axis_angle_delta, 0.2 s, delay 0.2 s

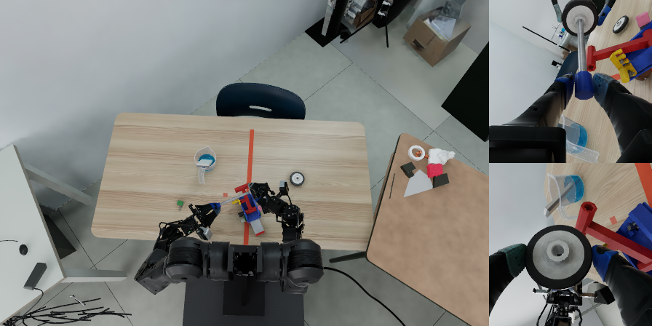R 270 -26 175, 57 70 -44, -36 -27 -89, 63. L 208 113 158, 58 -82 1, -40 -29 -87, 17. Camera -41 -6 1324, 35 1 -94, 2 -100 -1

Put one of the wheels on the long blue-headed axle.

right position: -0.4 1.0 -0.1; rotation: 0.05 -0.82 0.57 0.6; gripper: 2.2
left position: 0.0 0.0 0.0; rotation: -0.23 0.88 0.41 0.7; gripper: 0.0
